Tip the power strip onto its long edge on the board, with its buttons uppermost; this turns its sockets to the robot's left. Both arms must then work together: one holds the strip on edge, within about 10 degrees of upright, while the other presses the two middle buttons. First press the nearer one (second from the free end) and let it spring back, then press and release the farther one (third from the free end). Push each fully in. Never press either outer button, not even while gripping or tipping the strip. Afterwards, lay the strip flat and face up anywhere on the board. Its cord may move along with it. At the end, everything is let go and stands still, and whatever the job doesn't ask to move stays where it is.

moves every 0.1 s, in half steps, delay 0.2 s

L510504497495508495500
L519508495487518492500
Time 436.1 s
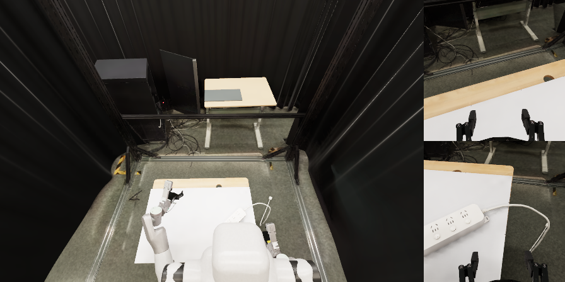C549 R574805332482557581598502520070e596736206 L439774381522554581596501473070e445772260

L527514494479528489500
L535516493474534486500
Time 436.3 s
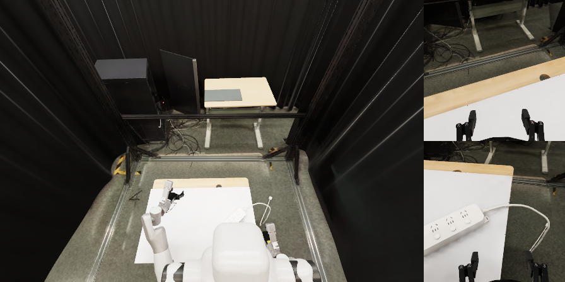C549 R574805332482557581598502520070e596736206 L441774380527556578595498469070e443771261

L540520492471538488500
L542520490471538492500
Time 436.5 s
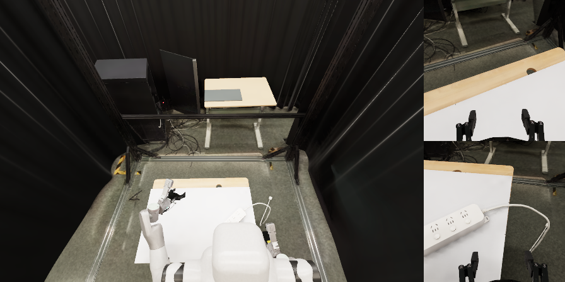C549 R574805332482557581598502520070e596736206 L445776379538560570591490459070e436768264

R499502508495500505486 L546522489468536495500e412432552
R497504518492500513486 L550522487466536495500e420424561
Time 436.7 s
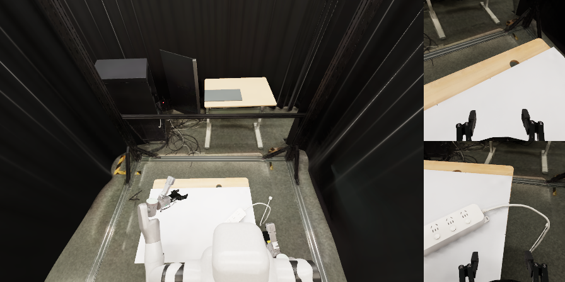C549 R574805332482557581598502520070e596736206 L450778378550565558584481449070e428764268

R499502534489500521490 L551528483465538501500
R500504542486500524500 L561526483465538503500
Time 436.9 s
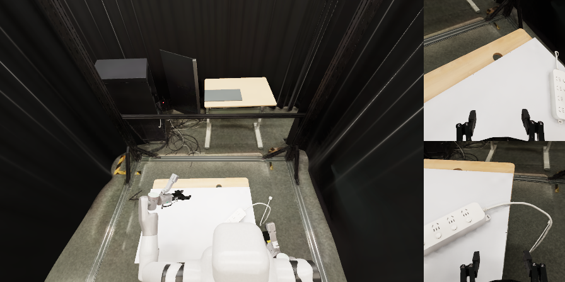C549 R573805332481558579598506519062e596738207 L456780376559568543575472440070e421758274

R501504551486500526500 L578526481465536507500
R501504551486498526500 L584530478464534509500
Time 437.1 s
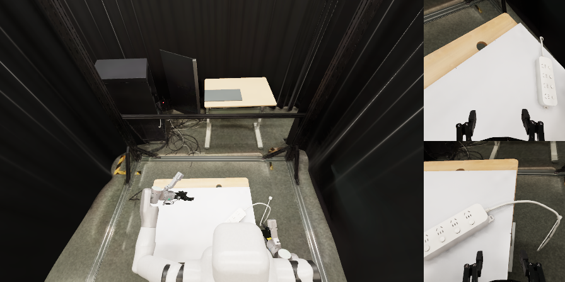C549 R572806335475561576597516519057e597741210 L462783374564572525566464434070e416751281

R503502551486498526500 L599534474468528513500
R503502551486500526500 L605536473473522518500
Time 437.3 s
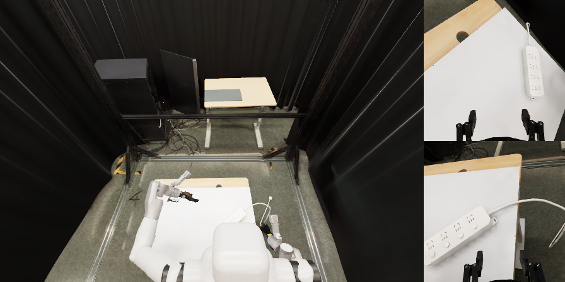C549 R572807339469562572595527518056e597747215 L471786371565575508558456432070e414744290

R503504551486500526500 L620534469481516517500
R501504551484500526500 L620536467485508518500
